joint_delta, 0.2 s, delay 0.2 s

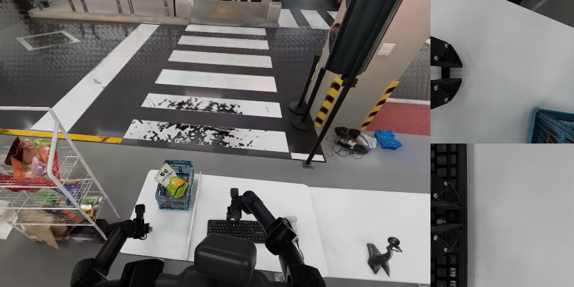R joints -54 -6 52 -42 -101 61 -57, 478 -64 38, 4 1 -100, 5 -100 0, 21. L joints -5 54 -15 -86 81 50 28, 395 456 21, 34 6 -94, 21 -98 1, 15. Camera -101 31 1332, 69 3 -72, 6 -100 2

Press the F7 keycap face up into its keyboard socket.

R504496493486488501479482 L500500500500500500500490
